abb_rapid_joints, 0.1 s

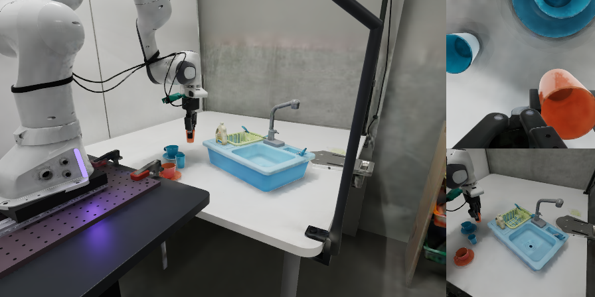R joints 4 39 0 -115 1 151 70, 586 45 113, -3 1 -100, 91 41 -3, 41. Camera -314 -653 454, 81 48 -34, 51 -86 0
MoveAbsJ [4.3,39.2,0.1,-114.6,1.4,151.2,70.0], vmax, fine, tool0;
g_MoveTo 41.1;

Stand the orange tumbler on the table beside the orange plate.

MoveAbsJ [4.2,33.7,-0.6,-123.4,0.1,155.9,67.4], vmax, fine, tool0;
g_MoveTo 1.3;
